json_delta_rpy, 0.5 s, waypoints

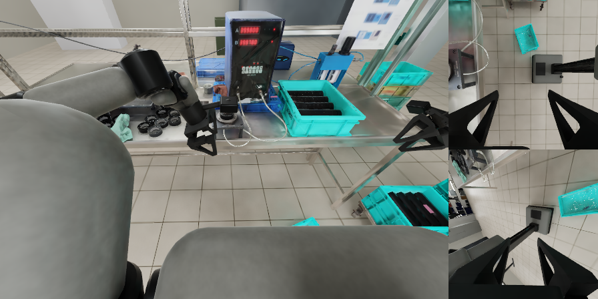R 394 -465 195, 3 63 -77, -4 -77 -63, 51. L 403 88 203, 0 -41 -91, -100 -1 1, 89. Base. Camera 64 59 519, 69 0 -72, -1 -100 0

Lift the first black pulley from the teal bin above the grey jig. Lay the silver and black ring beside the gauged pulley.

{"right": {"position": {"x": -0.3, "y": -0.6, "z": 0.2}, "rotation": {"roll": 0.0, "pitch": 0.1, "yaw": -0.1}, "grip": 0.56}, "left": {"position": {"x": 0.2, "y": -0.4, "z": -0.8}, "rotation": {"roll": 0.2, "pitch": 0.8, "yaw": -0.1}}, "base": {"forward": 25.8, "left": -1.6, "turn_left": 0.1}}
